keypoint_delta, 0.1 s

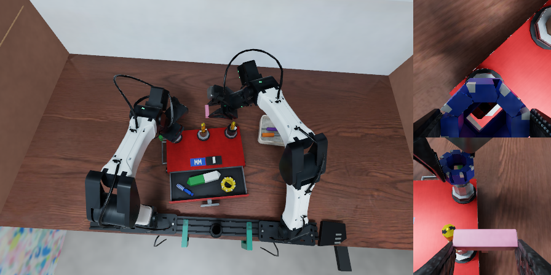R 27 732 410, -80 60 -2, -4 -2 100, 45. L -117 790 359, 20 94 27, 80 0 -60, 54. Camera 931, 1 92 38, 100 -1 0

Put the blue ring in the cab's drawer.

R500500500498499545502501455 L502482499469499526533499478
